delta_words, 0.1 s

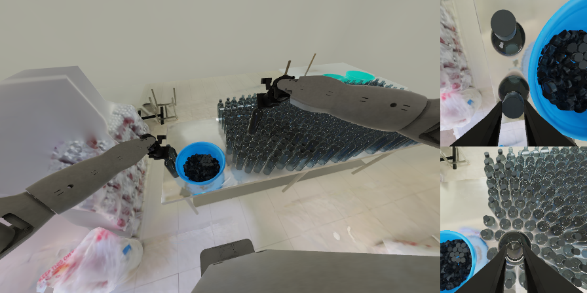R 215 376 594, -7 75 65, 99 0 11, 21. L -338 618 428, -2 96 29, 100 1 4, 27. Base. Head -11 50. Camera 853, -1 77 63, 100 1 0

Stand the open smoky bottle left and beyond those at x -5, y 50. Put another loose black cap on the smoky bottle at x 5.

R right 0 close 12 L down 1 near 2 tipnear 1 close 10
